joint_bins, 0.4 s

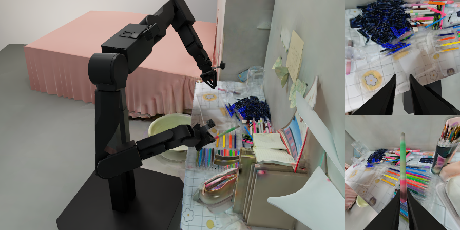R joints -6 22 30 -111 -40 -1 44, 494 -44 141, 57 66 -49, 60 -74 -30, 12. L joints 44 -91 -88 120 96 22 -14, 392 411 143, 49 -13 -86, -1 -99 14, 27. Torso joints 60. Base. Camera 718 -1202 1067, -27 78 -56, 94 33 0

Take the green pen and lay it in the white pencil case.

122 140 130 123 141 130 138 0 123 117 120 116 124 117 142 71 128 128 128 128
